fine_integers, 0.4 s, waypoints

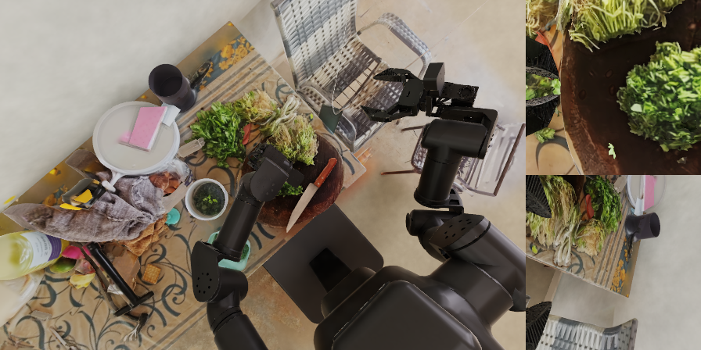R 380 -429 276, 75 34 -56, 40 -92 -2, 95. L 467 -75 88, 28 7 -96, -21 98 1, 21. Camera 351 -11 1027, 5 -4 -100, -66 -75 0
38009,-42870,27615,-25589,-5129,-13440,9460,46680,-7451,8759,-3057,28351,571,2142

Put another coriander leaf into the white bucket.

38009,-42870,27615,-25589,-5129,-13440,9460,46375,453,13468,148,29427,364,1848
